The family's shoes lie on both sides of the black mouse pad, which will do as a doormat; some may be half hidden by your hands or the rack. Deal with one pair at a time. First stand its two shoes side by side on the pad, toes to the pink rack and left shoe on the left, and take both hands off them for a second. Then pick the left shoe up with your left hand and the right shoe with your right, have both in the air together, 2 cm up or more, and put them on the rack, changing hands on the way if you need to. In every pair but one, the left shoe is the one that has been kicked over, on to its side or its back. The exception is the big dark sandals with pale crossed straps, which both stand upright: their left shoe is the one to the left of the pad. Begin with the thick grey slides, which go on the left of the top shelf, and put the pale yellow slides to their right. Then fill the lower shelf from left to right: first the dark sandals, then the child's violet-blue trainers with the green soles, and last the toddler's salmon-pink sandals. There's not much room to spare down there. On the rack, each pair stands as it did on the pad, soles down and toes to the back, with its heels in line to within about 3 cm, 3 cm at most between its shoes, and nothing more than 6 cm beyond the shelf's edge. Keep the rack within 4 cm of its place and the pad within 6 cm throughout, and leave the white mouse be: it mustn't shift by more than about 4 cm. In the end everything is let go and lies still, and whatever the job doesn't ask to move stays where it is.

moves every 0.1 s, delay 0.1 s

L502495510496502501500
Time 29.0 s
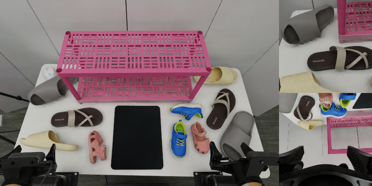C563 R574653282500548588400496502100 L415653278490550586599509506100

L505491519493504502500
R502503504497501500500 L507485531490507503500
R504505508495502500500 L509479538490509503500
R505506510494503501500 L509479537491508502500
R507507513492504500500 L507480539492508502494
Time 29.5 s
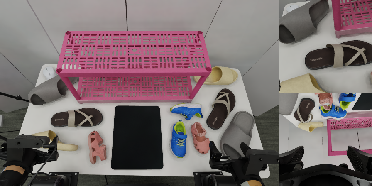C563 R574655283500553585400495503100 L418650288495563577599513496100

R508507516492505500500 L505482541491507502494
R509507517491505500500 L505482544491508502500
R507504514494504500500 L506485534494508500500
R508506515493505499500 L501488535494507499495
R509507518492505499500 L495489538493507500495
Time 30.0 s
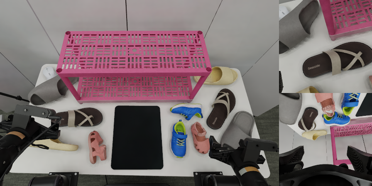C563 R576659288504564577401494510100 L419645303499573568598515485093

R509508521490505499500 L493490543492508499500
R507504517493504500500 L496493532494506499500
R507503518494505500500 L493495531494506498495
R508504520493506500500 L488497533493507498495
R510506522491507500500 L484497538493508498500
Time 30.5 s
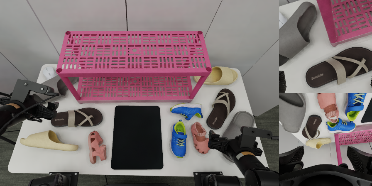C563 R579664293508576565402495518100 L415642317504580560596513475086

R508503518494505499500 L489498529495507497500
R510503518495504499500 L488502530495507497495
R514506520493505500500 L486502532496507497495
R516508522491506500500 L483503537496508496500
R511505519494503500500 L487503528497507497500
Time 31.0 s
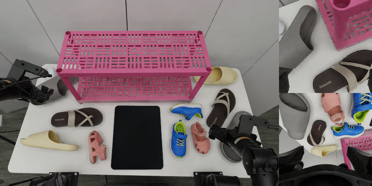C563 R583668299512584553403498526100 L409644330511584553594509466082

R514505519494503501500 L488507527498507497500
R519508520493504501500 L487510530499507497500
R523511522491505502500 L484513535499507496500
R518507518494503501500 L488510527500506497500
R521508518494503501500 L489512526500506497500
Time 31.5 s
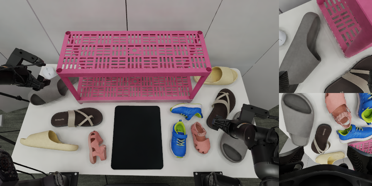C563 R589674304513591540406499533100 L402648343518585549591505458082

R525511519493504502500 L488515528501506497500
R529513521491505503500 L486519533501507496500
R522509517494503502500 L489515525501505497500
R524511517494503503500 L491517525500505497500
R528513517492503503500 L491520527500506497500
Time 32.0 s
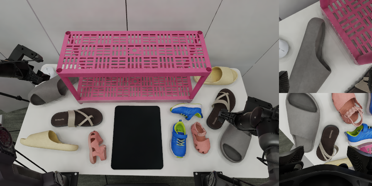C563 R598680310511596526408500539100 L397656353525585547587502451082

R532516518490504504500 L490525530500507496500
R524512512493503503500 L493520522500506497500
R524513510492503504500 L497522520500505497500
R527516511491503504500 L499526521499506497500
R532518513490504505500 L499531524499506496500
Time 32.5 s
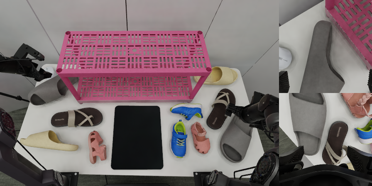C563 R610686317506599513411499546100 L393668364530585544583499444082

R524514509492502504500 L500524519499505497500
R524514508492502504500 L504525518499505497500
R527516509491503505500 L508527520499506498500
R530517510491503505500 L510530521498507498500
R524514507493502504500 L510525518498506498500
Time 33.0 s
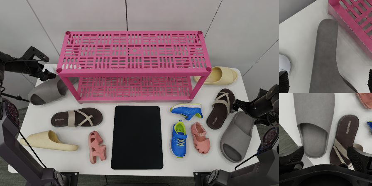C563 R620693321500600503414499550100 L392679370535585539580496440082

R520512505494502503500 L511520515499505498500
R518510503494501502500 L512515511499504498500
R516509503495501502500 L513513510499504499500
R515507501495501502500 L512511509499504499500
R513505500496501501500 L510509508499503499500
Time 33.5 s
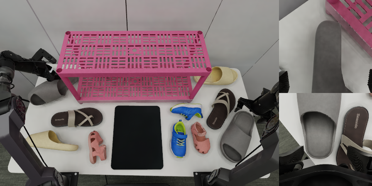C563 R627698324495600496415499553100 L395688375537586535576493436082

R511504500496500501500 L508507507
R510504500497500501500 L507507506499502499500
R510504499497500501500 L507506505
R510504499497500501500 L508507505499503499500
R509503499 L507506504499503499500
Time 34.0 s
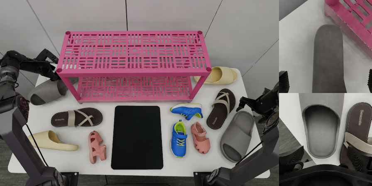C563 R630700325493599492416498555100 L397692377538586534575492434082

R507502498 L506503503
R505500498 L505501501
R504500498 L505500500
R504499498 L505500500
R504500498 L505500500
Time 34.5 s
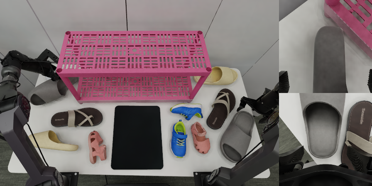C563 R631701325492599491417498555100 L397693378539586533574492434082

R503500498 L504500500
R502500498 L502500500
hold
hold
hold
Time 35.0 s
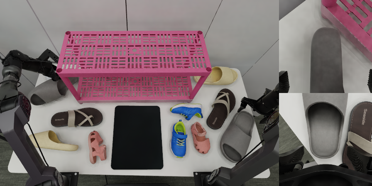C563 R632701325493599490416499554100 L398693378540586532573491433082

hold
R500511500 L500499500
R499523499
R499531498
R499535498
R499530499
R499525499
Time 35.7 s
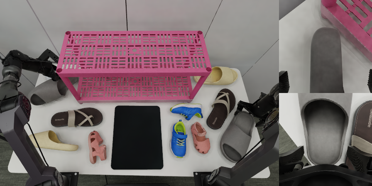C563 R631710323492599489416499554100 L398693378540586532573491433082

R500520499
R500517499
R500511500
R500507500
R500504500
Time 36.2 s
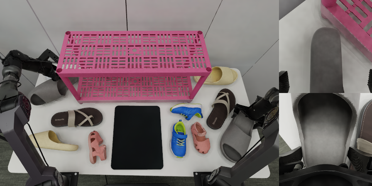C563 R631716323492599489416499554100 L398693378540586532573491433082

R500503500
R499503500
R499503500
R499503500500501499460
R500502500500501499460
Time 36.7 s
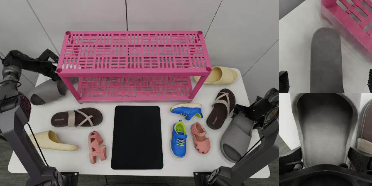C563 R631717323492599490416499554094 L398693378540586532573491433082

R500501500500500500460
R500501500500500500460
R500501500500500500460
R500501500500500500460
hold
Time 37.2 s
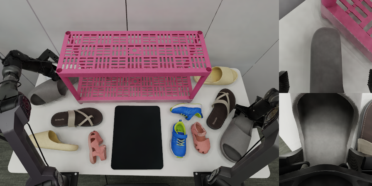C563 R631717323492599490416499554085 L398693378540586532573491433082

hold
R499488500
R499475500
R494463497499496499490
R489451496499491498490
R489454495499491498490
R480460491498485498490
R474465486496480498490
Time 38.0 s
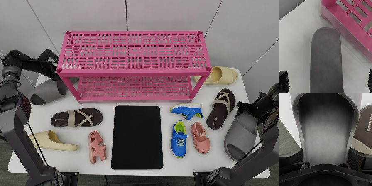C563 R629706322496599490413502549085 L398693378540586532573491433082

R469469483495476498490
R468471483495475498490
R469475483496475497490 L504508504
R469477483496475497490 L507517507
R469479483496475497490 L510523510
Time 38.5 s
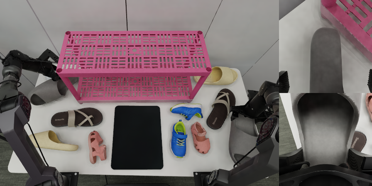C563 R618697317504599485402507518085 L399694378540586532573491432082

R470480484496475497490 L511527511
R471482485496475497490 L510524510
R471484485496475497490 L508521509
R471487485496475496490 L506517507
R471490485497475496490 L505516506
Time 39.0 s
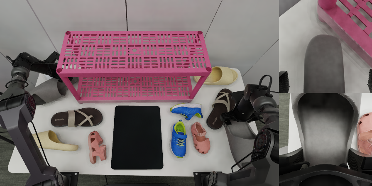C563 R606692312514598485402511483085 L403701381540586531573490432082

R472492486498475496490 L503512505
R473494489500475497490 L502509504
R474495493501475497490 L501506503
R474496495501475497490 L500505503
R474496497501475497490 L500504503
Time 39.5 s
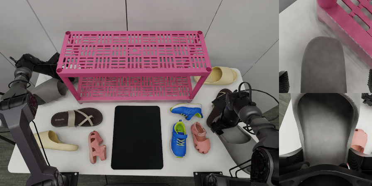C563 R594692307523597489415514450085 L404704381541586531573490432082

R473496499501475497490 L500504503
R472495504501475498490 L500504502501499500460
R471493508501475498490 L500503501501500500460
R470492516500475498490 L500502500500500500460
R469492523500475498490 L501502498499500500460
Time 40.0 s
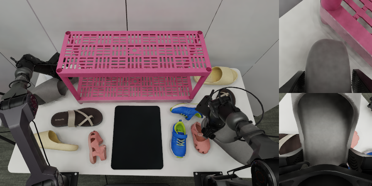C563 R582693308527596498437516424085 L404704383540586533573492433041

R469492531499476499490 L501502498499500500466
R471494535498478499490 L501502498499500500474
R477494530498482499490 L501502498499500500476
R476495526498481499490 L500489497499500500477
R473495524498479499490 L499476496499500500477
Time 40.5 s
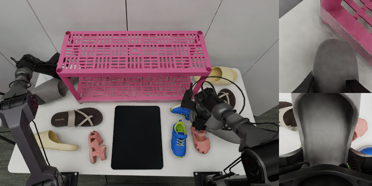C563 R570692319527596505464515408085 L404704383540586533573492432024

R473495517498479499490 L490475486500500499490
R475494509499480499490 L480474476
R478494504499482500490 L474476473502501500490
R480494499500483500490 L473477468
R480493496500484500490 L479476465502501499490
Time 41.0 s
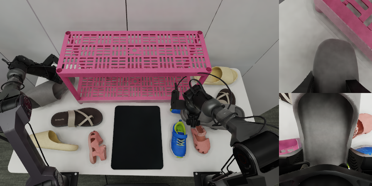C563 R560693324526596509492512401085 L398700374541586530573489433024

R480494493500484500490 L484474462502501498490
R486493494500488500490 L489477474503501499490
R487492491501488501490 L494476473
R485491489501486501490 L498474469
R482491486501484501490 L500472464502500500490
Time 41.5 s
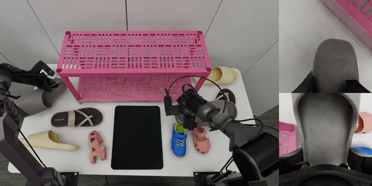C563 R555693321524596512508510401085 L395695361543585530572488432024

R486492490501488501490 L498476476
R487492488501488501490 L501476477
R485492485500487502490 L507474473
R483492482500485502490 L511471467502499501490
R486492487501489502490 L507476477
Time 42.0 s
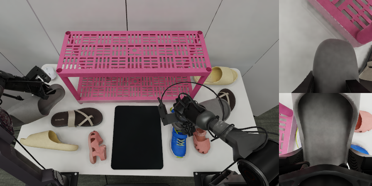C563 R549693315521596516527510404085 L397687348543585530572487432024

R486492487501489502490 L510477478
R484492485500487502490 L515476476502499502490
R482492482500485501490 L519474472501499503490
R486493486500489501490 L513479480501498502490
R486493487500489502490 L516480481501499503490
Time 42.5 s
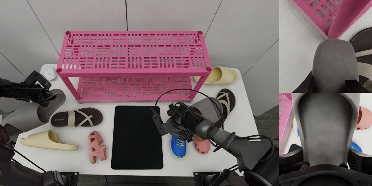C563 R543692309517597519545509411085 L404678337541585532574489433023

R485492486500487502490 L521480478
R482492483500485502490 L526478475501499503490
R486493487500489502490 L518482482
R486494488500489502490 L520483483
R485494487500487502490 L524483482500499502490
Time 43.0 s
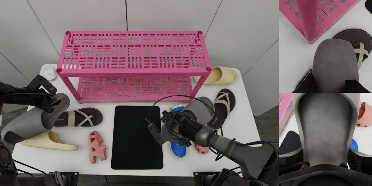C563 R539692304513597520558509419085 L413672329540586532574490434023

R482494485500484501490 L530481479500500503490
R486493489500488502490 L522485485
R487495491500489502490 L524486486
R486497492500487501490 L528486485500500501490
R484498491500485501490 L534484483
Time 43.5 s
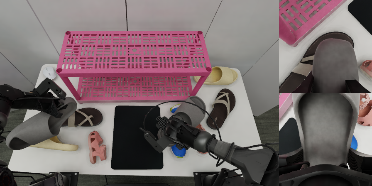C563 R534693300510597522571509430085 L424667322538587531574491434023

R488497493500489501490 L524486488500500501490
R489499494500488501490 L525488491500501501490
R488501494499487500490 L531489492500502500490
R486502494499485500490 L538488492501503499490
R489501495499489500490 L527490494
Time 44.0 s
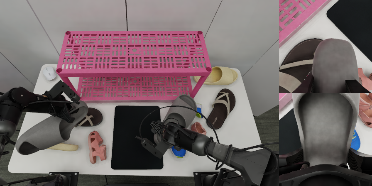C563 R529694298505597523583509444085 L438664317539588528572489431023

R488501496500488500490 L527493500501502499490
R488502495500487499490 L532495504501503498490
R486503495499485499490 L539496506502504497490
R489501496500488499490 L528496508502502497490
R488502495499488499490 L528498512502502496490
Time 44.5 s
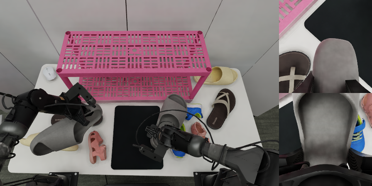C563 R525696297503597523591507459085 L452664314543587523567486427023

R486503492499487499490 L533501515502503494490
R484504491498485499490 L540503517502504493490
R487501493498489500490 L530500514502503494490
R488503493498490500490 L531501515502503494490
R487506492497490500490 L534503516502504493490
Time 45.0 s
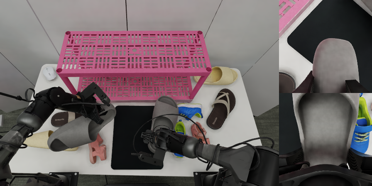C563 R522699294502598521597503475085 L465668317550585519562480424023

R485509490497489500490 L540506517502504492490
R488506492497492500490 L529502515503503494490
R488506492497492500490 L530503515503503494490
R488508491497492500490 L533506515502503493490
R487509491497491500490 L536507516502503493490
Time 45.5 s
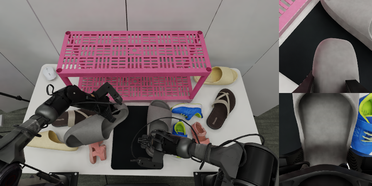C563 R519704291502599516599500487085 L478673320557581514556475421023

R488506492497493500490 L529504514502502493490
R489504494498494500490 L525502513503502494490
R490502495498495501490 L522500512503502495490
R490500497499496501490 L520499511503501495490
R490499497499497502490 L517498510502501496490
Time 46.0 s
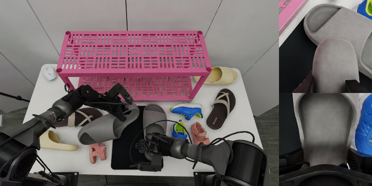C563 R517708288503599513600498496085 L488679322562578511551470419023

R491498497 L514497510502501496490
R491498498499498502490 L513496509502501496490
R492498498 L512495509503500497490
R492498498 L511495509503500497490
R492498498499498501490 L511495509503500497490
